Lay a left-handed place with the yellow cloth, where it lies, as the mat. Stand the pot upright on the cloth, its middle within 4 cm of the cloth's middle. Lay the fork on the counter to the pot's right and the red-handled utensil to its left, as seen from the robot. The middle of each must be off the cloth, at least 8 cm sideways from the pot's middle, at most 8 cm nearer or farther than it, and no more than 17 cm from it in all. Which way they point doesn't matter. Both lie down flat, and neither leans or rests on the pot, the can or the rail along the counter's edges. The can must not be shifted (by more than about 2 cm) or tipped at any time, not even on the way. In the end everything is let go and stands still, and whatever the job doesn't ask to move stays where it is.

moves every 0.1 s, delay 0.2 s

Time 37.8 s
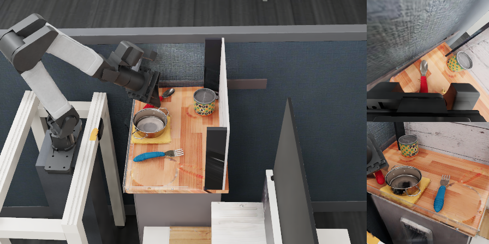C545 R476768532561570537571471436042

R500426518507498493500
R510433521510499490532
R510441517509500491532
R503451510504500495519
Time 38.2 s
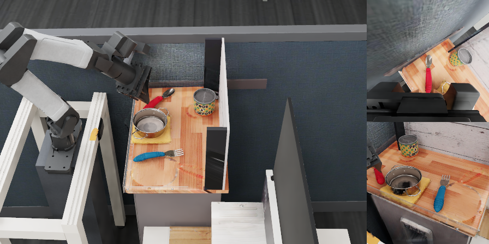C545 R468759530556575536574474438048

R505458511504500495500
R513460515507500491500
R514468514507500492500
R512472512506499493500
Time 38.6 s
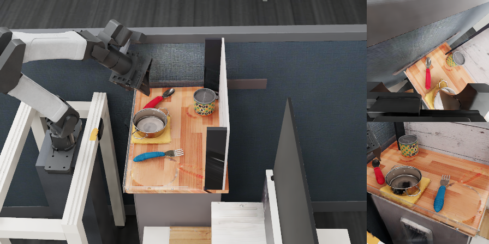C545 R466752530555576535574475438075

R512472512506499493500
R512472512506499493500
R510476511506499493500
R506485507504499495500
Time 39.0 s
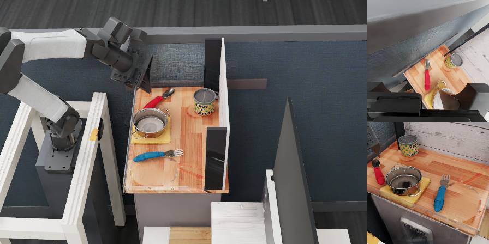C545 R467750531557574536574474437074

R503493504
R502497502
R501498501
hold
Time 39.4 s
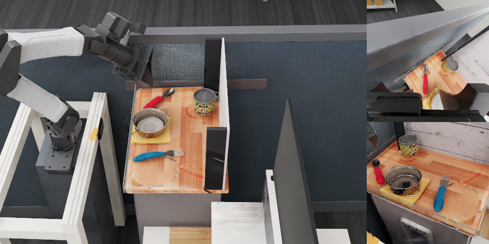C545 R469745533560570539573474437074

hold
hold
hold
hold
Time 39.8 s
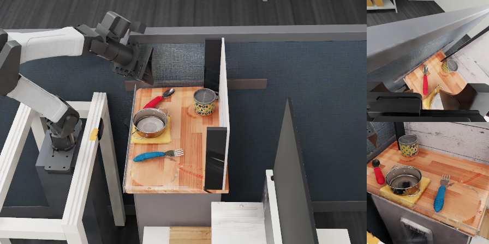C545 R469745534560570539573473437074

hold
hold
hold
hold
